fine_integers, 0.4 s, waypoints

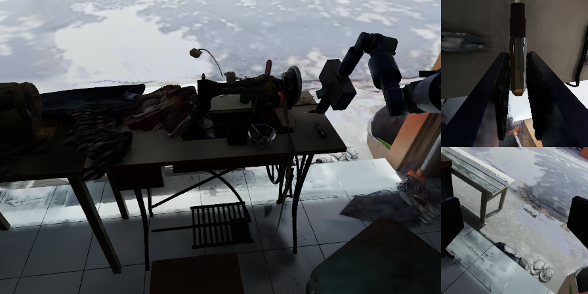R 391 -402 125, 93 -1 -36, 10 -95 29, 86. L 525 -46 55, 30 -10 -95, 86 -40 31, 12. Camera -26 785 659, 63 -43 -65, -56 -83 0
39055,-40199,12499,24223,3744,16624,8600,52451,-4645,5538,24228,15561,2963,1151

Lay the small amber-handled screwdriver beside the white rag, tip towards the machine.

39055,-40193,12508,24222,3745,16626,8600,52218,-5009,2542,23749,16525,3138,0
